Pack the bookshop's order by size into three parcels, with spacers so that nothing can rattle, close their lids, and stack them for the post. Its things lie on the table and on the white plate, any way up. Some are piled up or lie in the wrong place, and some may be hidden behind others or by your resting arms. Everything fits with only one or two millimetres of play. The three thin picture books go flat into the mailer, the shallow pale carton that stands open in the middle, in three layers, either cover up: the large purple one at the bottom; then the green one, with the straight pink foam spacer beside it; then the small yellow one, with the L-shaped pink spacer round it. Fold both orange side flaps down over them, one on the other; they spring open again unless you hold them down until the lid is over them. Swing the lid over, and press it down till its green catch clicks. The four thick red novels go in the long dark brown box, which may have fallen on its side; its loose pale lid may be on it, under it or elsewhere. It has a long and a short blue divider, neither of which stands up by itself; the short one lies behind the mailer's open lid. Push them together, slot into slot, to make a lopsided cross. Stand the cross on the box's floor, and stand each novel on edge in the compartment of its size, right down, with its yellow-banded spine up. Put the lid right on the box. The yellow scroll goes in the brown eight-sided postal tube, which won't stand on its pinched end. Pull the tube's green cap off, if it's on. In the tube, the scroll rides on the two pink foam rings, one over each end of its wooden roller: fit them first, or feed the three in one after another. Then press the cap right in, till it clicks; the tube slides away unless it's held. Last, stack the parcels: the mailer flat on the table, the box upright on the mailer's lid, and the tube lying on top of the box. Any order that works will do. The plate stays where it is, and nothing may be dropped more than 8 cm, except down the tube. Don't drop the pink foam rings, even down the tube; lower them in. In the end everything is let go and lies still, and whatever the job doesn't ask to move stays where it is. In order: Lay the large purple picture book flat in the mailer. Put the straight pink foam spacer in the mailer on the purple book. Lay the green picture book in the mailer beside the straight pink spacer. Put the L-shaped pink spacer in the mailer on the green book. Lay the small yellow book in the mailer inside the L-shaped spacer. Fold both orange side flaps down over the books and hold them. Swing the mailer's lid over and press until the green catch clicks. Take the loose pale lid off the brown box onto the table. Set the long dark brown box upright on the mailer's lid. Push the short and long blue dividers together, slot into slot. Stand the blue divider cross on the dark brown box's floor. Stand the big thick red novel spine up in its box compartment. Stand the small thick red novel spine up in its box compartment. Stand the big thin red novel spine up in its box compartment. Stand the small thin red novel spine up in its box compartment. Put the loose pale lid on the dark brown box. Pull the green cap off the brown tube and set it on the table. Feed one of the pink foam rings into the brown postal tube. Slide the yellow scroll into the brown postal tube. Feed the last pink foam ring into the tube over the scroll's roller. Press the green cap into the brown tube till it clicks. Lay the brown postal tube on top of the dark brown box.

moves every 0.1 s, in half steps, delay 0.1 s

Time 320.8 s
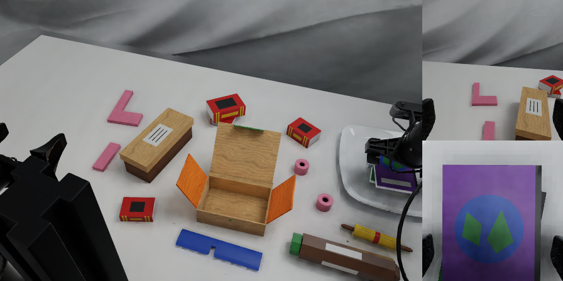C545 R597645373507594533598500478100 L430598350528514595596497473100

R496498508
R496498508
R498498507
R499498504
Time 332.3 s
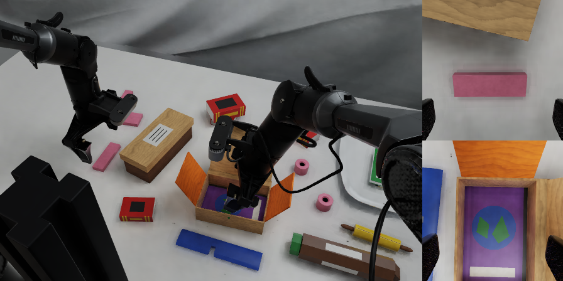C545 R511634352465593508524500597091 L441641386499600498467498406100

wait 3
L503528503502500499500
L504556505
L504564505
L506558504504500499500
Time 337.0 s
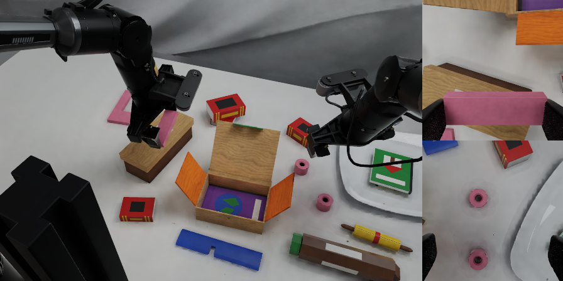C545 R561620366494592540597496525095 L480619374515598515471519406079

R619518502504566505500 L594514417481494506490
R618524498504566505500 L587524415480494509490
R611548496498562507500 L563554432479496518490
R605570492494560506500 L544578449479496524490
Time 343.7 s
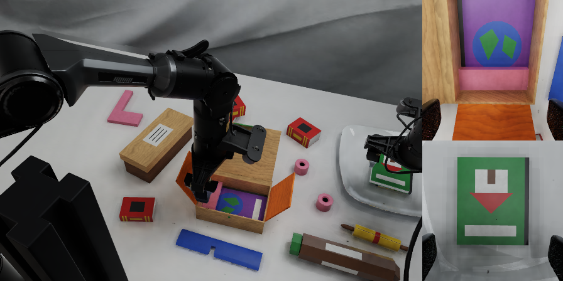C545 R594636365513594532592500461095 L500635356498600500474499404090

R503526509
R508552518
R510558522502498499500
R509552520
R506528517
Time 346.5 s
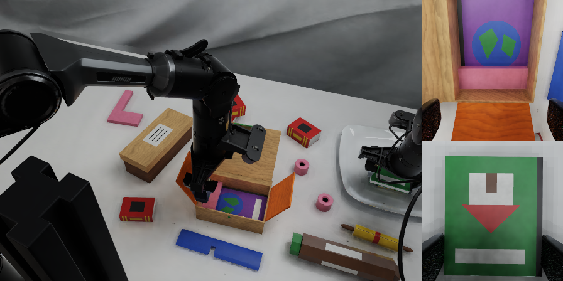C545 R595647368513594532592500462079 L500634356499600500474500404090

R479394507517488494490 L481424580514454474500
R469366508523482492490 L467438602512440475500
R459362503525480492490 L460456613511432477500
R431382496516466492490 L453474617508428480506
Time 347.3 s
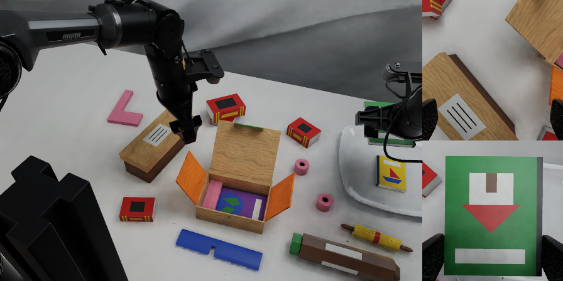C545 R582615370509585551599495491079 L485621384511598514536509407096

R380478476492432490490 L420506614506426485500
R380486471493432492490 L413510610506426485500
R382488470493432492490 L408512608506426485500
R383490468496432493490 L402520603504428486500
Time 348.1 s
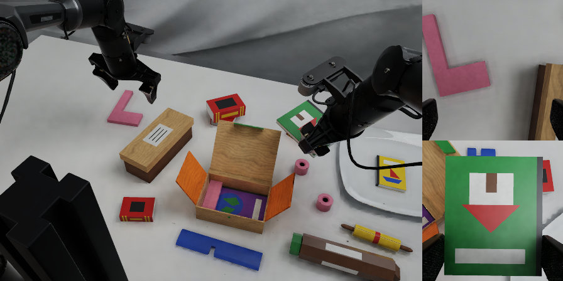C545 R547612364482588544578486561079 L454628413507598521591503460096

R389516453493432498490 L451576542491468499500
R395538451487432500490 L470556529496480499500
R398562450481434500490 L481538524499486498500
R417588456473446503490 L490520520502492499500
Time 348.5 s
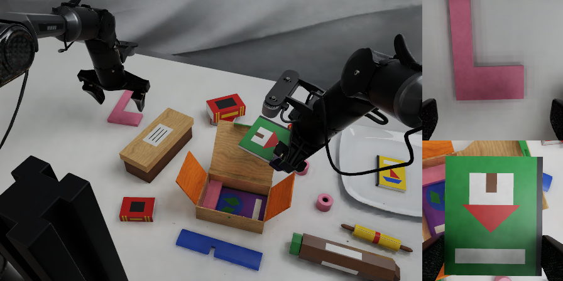C545 R531616358470590532550487585079 L446639417503599515597501475096

R434604461469460502490 L494508519504494499500
R453596467471472501490 L496502518506496498500
R464582470473480501490 L495502516506496498500
R473554477482486502490 L495502516506496498500
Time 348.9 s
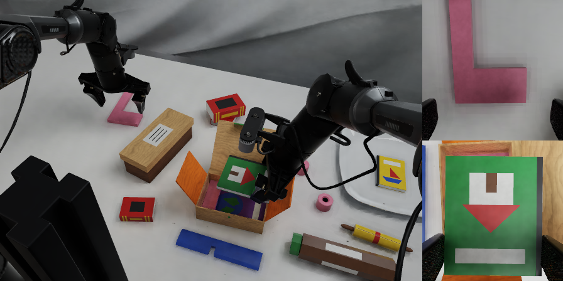C545 R523632353466593511531500595079 L446641417503599515597501476096

R476534481486490503490 L495502516504496499500
R482514485491494503490 L496502512
R483502487495496504490 L497502510
R485498488495496504490 L499500504
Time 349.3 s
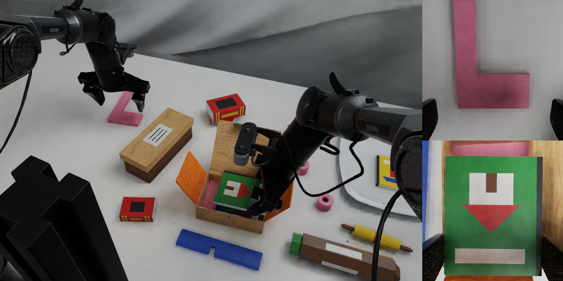C545 R521639352466594505528505596079 L446641419503599516597501477096

R485496488495496504490
R485496488495498504490
R485496488495498504490
R489498491
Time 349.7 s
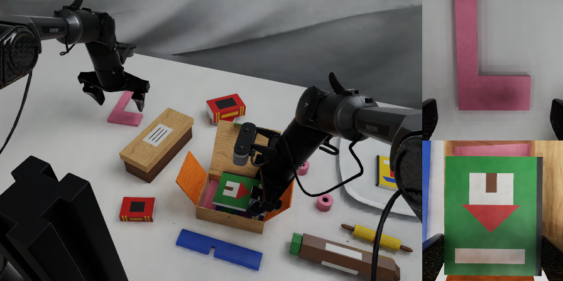C545 R521639351466594504527506596079 L446641419503599516598500478096

R494498494
R497498497
hold
hold
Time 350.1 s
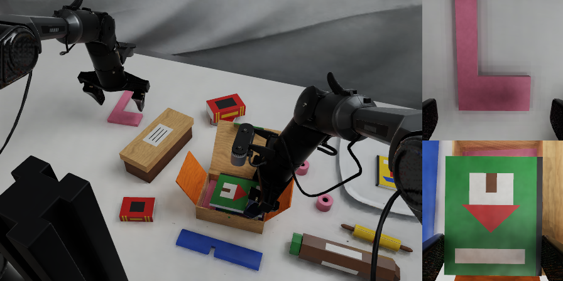C545 R520638350465594502526508596079 L446641419503599516598500478096

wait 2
R501508504
R504516505
R505516509
R506510511
R506504511
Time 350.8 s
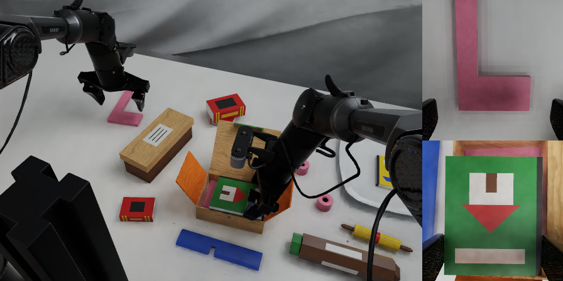C545 R519640350465593501525509596079 L446641419503599516598500478096

R506502511
R503506509510502499490
R503510509518502496490
R506510506514502487490
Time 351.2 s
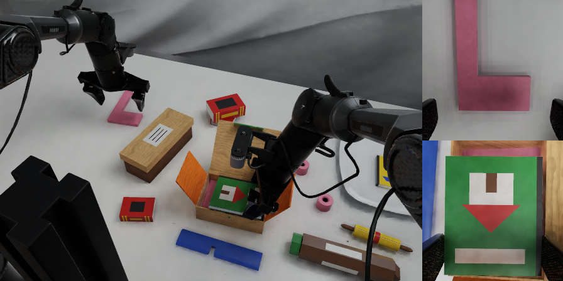C545 R519640351465593502525508597079 L446641419503599516598500478096

R510506505506502481490
R511506502500502475490
R515508501496502470490
R519514500495502468490
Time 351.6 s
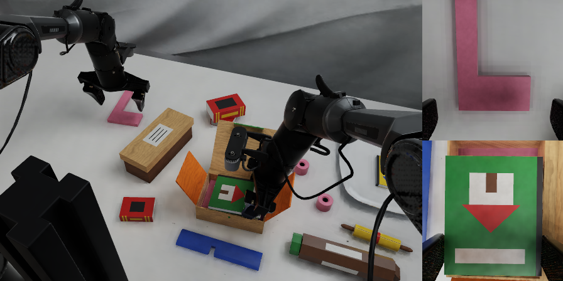C545 R519639351472596505524502597079 L446641419503599516598500478096

R523518499493504467490
R525522498491504467490
R527526497490504465490
R520530497493504473490
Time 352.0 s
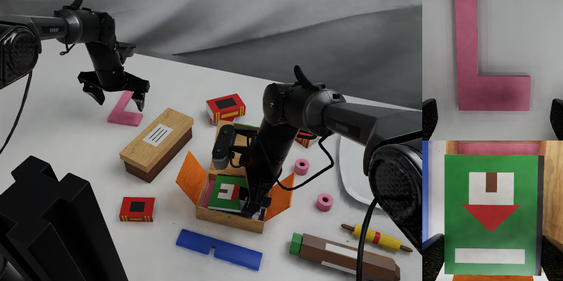C545 R518638351485599503524501597079 L446641419503599516598500478096

R513528500494504483490
R513528502496502489490
R508530504497502491490
R504530505497504492490
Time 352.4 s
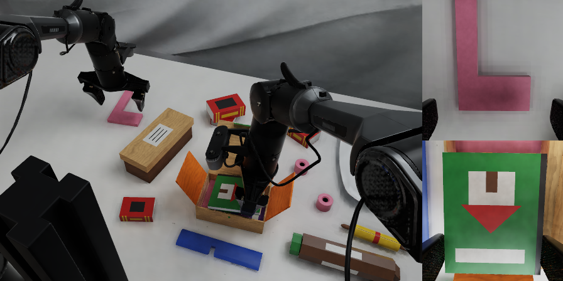C545 R518638351492600501524501597079 L446641419503599516598500478096

R504530505497504492490
R505528502498504494490
R503512503
R502504506
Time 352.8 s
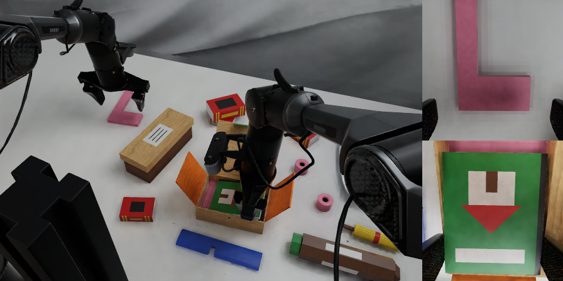C545 R519641351494600498525503597079 L446641419503599516598500478096

R502504506
R502504506
R502504506
R501502504
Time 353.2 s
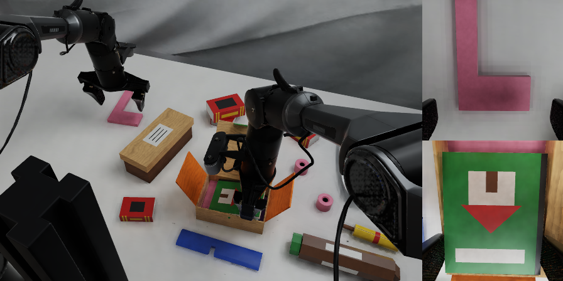C545 R518642351495600499526503597079 L446641419503599516598500478096

R503502503
hold
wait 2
R502496499502502512490
R502490499502502525490
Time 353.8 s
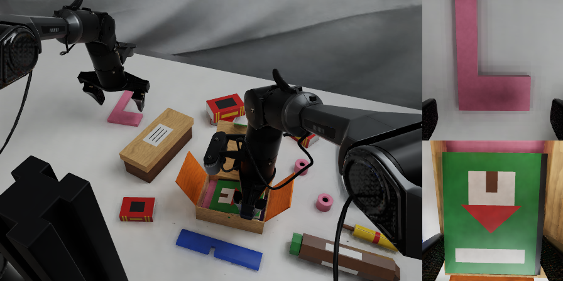C545 R518642351495600499525502597079 L446641419503599516598500478096

R504486499503502535490
R503482497503502539490
R505478496503500539490
R504474494503500539490
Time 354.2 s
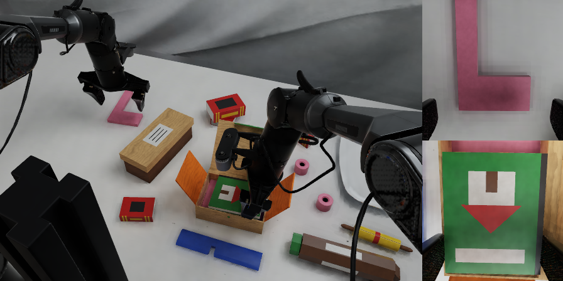C545 R519641351479598501526505596079 L446641419503599516598500478096

R501476496501498529490
R497478497502498518490
R495482498503498508490
R497484497
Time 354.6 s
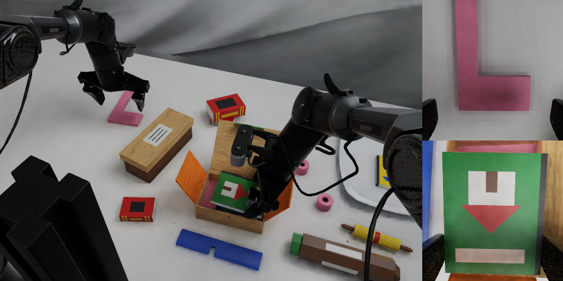C545 R520640351466594501526508596079 L446641419503599516598500478096

R497484497
R497484497
R497486497
R499492496
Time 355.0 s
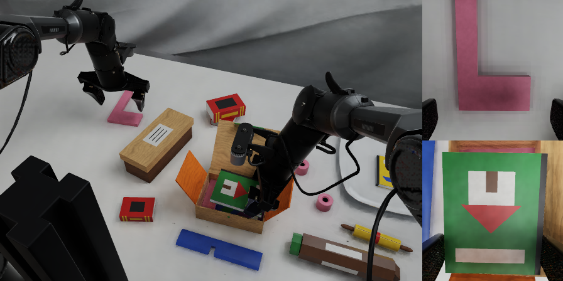C545 R520639351465594503526507596079 L446641419503599516598500478096

hold
hold
hold
hold
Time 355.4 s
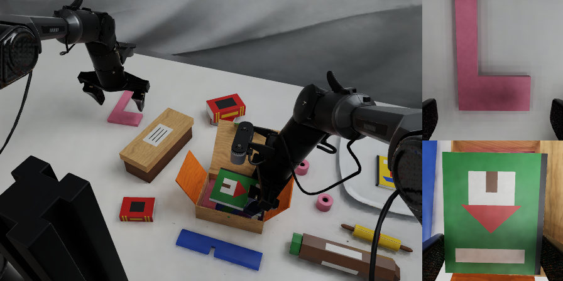C545 R519638351465593503526507596079 L446641419503599516598500478096

R499502496496500495490
R498502494492498488490
R498504494490498482490
R497504497488498479490
R497518497492498484490
R497528497495498491490
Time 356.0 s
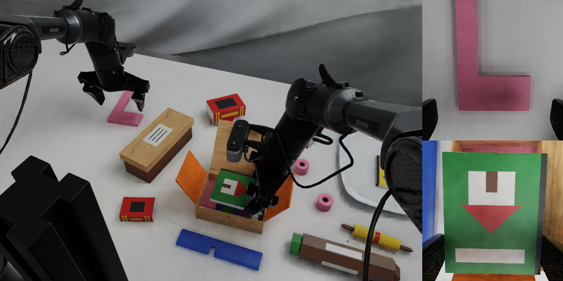C545 R520637351472596499526508596079 L446641419503599516598500478096

R501524504
R503518509
R503514508
R499510511
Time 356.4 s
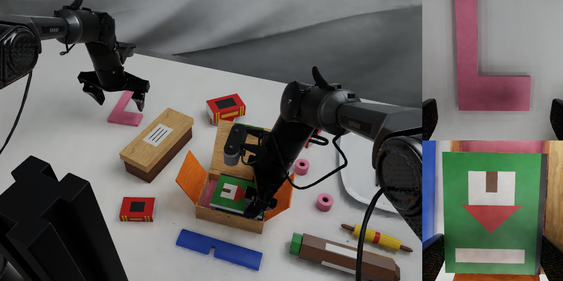C545 R520639350473596497526510596079 L446641419503599516598500478096

R499512509509500495490
R499516509516500492490
R500516506514500485490
R502508506507500477490
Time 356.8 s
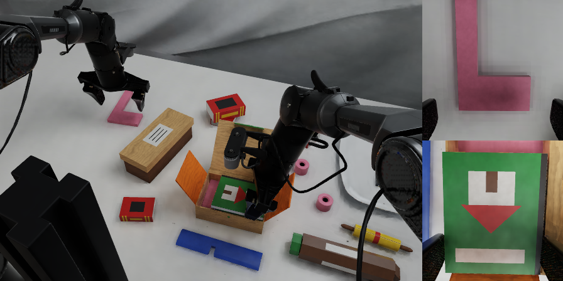C545 R520641351475597500526507596079 L446641419503599516598500478096

R504504505499500471490
R508504504496500470490
R509506501493500468490
R509508501492500469490
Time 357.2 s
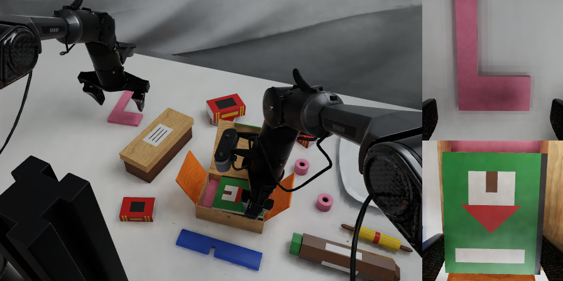C545 R520640351488599501526502597079 L446641419503599516598500478096

R509508501491500467490
R511508501491502467490
R503508501494502477490
R492508503498502488490
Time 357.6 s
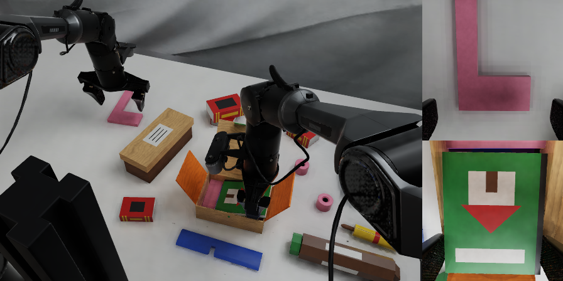C545 R521641351504600496526503596079 L446641419503599516598500478096

R487508505
R483506506
R481506506
R485506505
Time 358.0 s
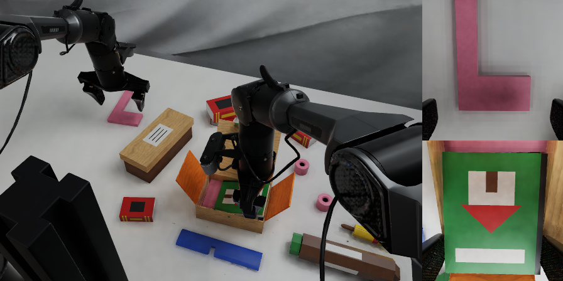C545 R520641351506600496527503596079 L446641419503599516598500478096

R491508503
R494508502
R494508502
R494508502
R496508501
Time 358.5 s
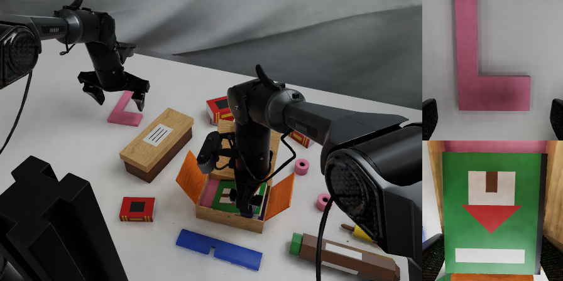C545 R519641352506600496527502596079 L446641419503599516598501478096

R496506501
R496504501
R497502503
hold
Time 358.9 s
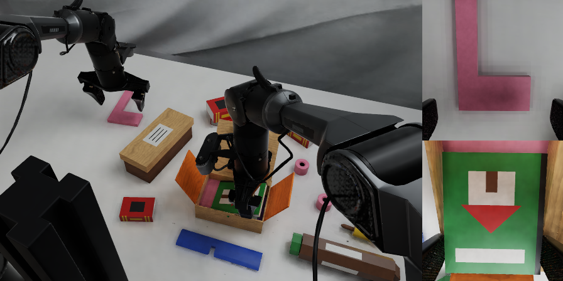C545 R519641352508600495527502596079 L446641419503599516598501478096

hold
hold
hold
R500502500500498500514
R498502501500498500512
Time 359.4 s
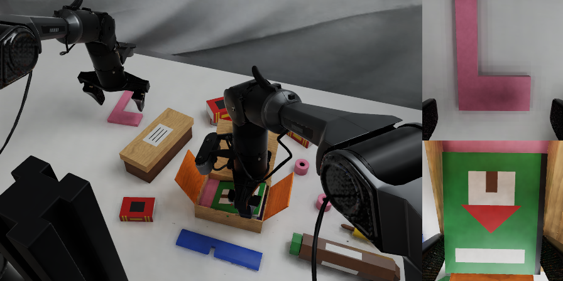C545 R518641352508600495527502596081 L446641419503599516598501478096

R500502500500500500508
hold
hold
hold
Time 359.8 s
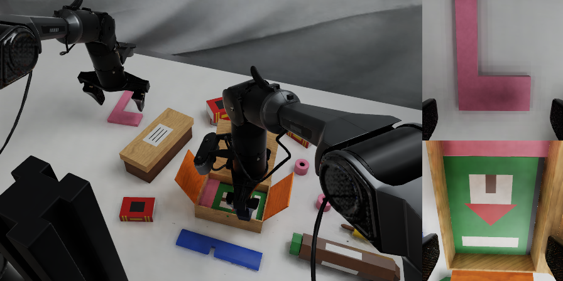C545 R518641352508600496527502596091 L446641419503599516598501478096

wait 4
R504470499504498501500
R504440499511496501500
R504444499511498501500
R503456501509498501500
R503476497
R502486495
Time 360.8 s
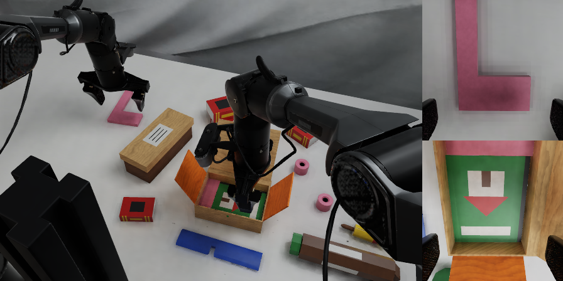C545 R518636353507600500526498596091 L446641419503599516598501478096

R502486495
R503486497
R503488497
R501492497
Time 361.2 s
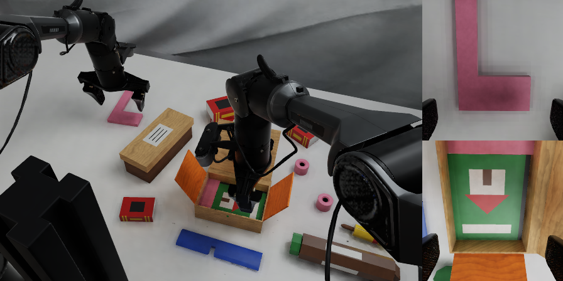C545 R518635352507600501526498596091 L446641419503599516598501478096

R501496497
hold
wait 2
L501526504
L503552509
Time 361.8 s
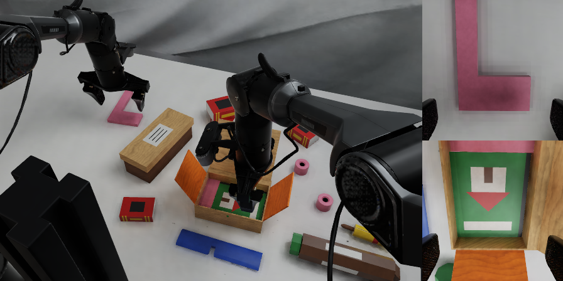C545 R519634352507600501526498596091 L446641419503599516598501478096

L504560511
L504556511
L501536508
L500522506
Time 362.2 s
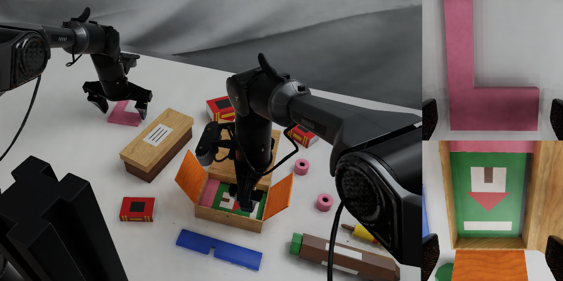C545 R519634352507600501526498597091 L446650420503599516597500478096

L499512504
L501506502
L501504502
hold
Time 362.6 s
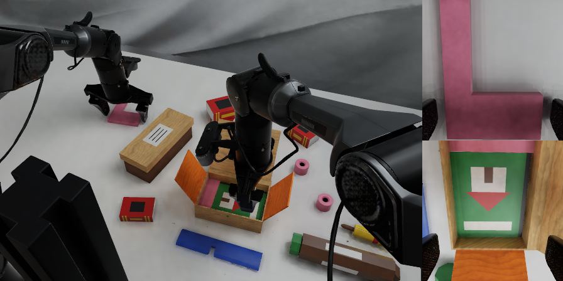C545 R519634352507600501526498597091 L446652421503599516597500478096

hold
hold
hold
hold
hold
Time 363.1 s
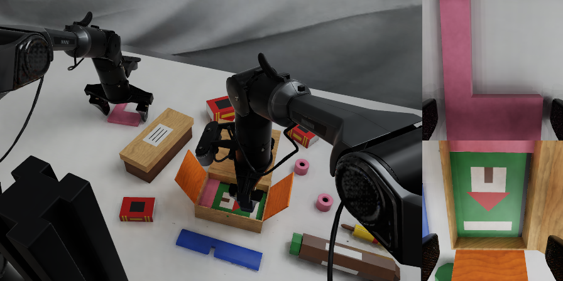C545 R519634352507600501526498597091 L446652421503599517597500478096

hold
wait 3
L500502500
L500502500502500499473
L500502500502500499473
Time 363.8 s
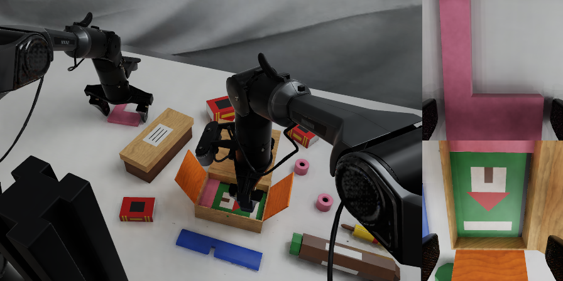C545 R519634352507600501526498597091 L446652421503599516598500478090

L500500500502500499485
L500498500500500500490
L500500500500500500490
L500500500500500500490
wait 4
R498480501503502503500 L500486500
R496462501508502506500 L502474499
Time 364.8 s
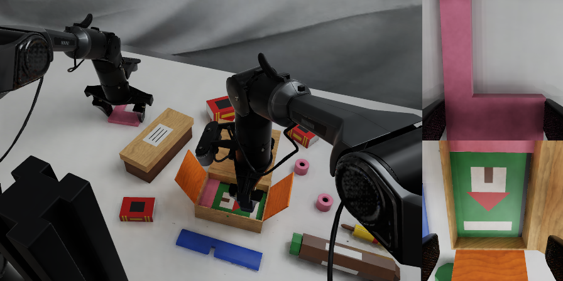C545 R519634352507600501526497597091 L446652421503599517598500478080

R515438514517516511500 L515432499508506497490
R534426526525530517500 L527392497517512494490
R561442543525548519500 L534364495523518494490
R581464557525560519500 L540358488525522494490
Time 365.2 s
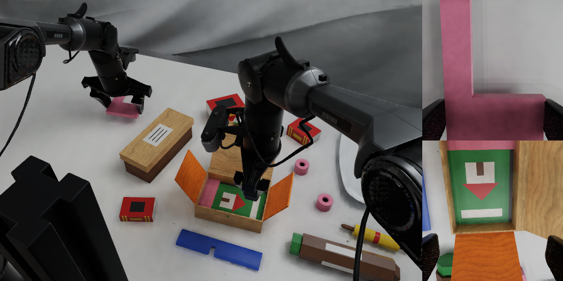C545 R522624353503600509533490594091 L447643421505597522597501476080

R593484561521568518500 L557372470521530495490
R597494560521570518500 L569388453518538496490
R602496556519570519495 L586410435514550497490
R603496554521570518495 L596428423511558501490
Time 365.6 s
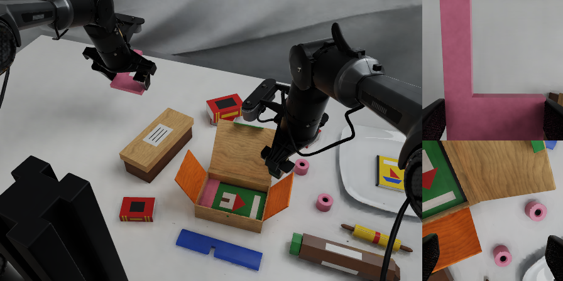C545 R537621362501598519564485576090 L455622418512593534592502461080

R607498548521570518500 L601446413510564503490
R612498542521570518500 L603458406508568504490
R616498537521570518500 L600470403506570504490
R617498534523570518500 L597476399504570505490
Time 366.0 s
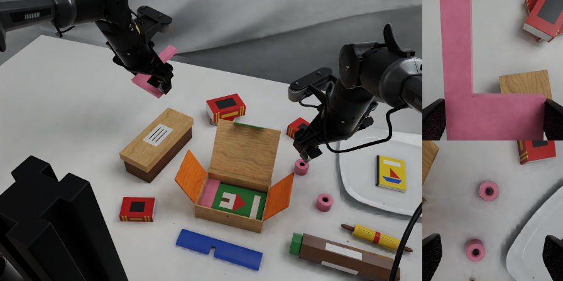C545 R556621368502596528588485545086 L471614405522592533573507432080

R622502528523570518500 L591484395504570505490
R624504523523570518500 L586488393504570505490
R626508516523570518500 L581494390503570503490
R628514511521570518500 L576498388501570504490
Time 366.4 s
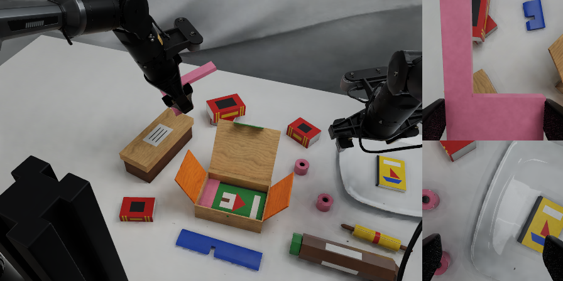C545 R576622370507593535599489509086 L486612390531592526542511410080

R618536506514564516500 L571508385500572506490
R609560503508558516500 L566516383498572507490
R568580502498538513500 L558538385494568508490
R535588503493520511500 L551558390491564511490
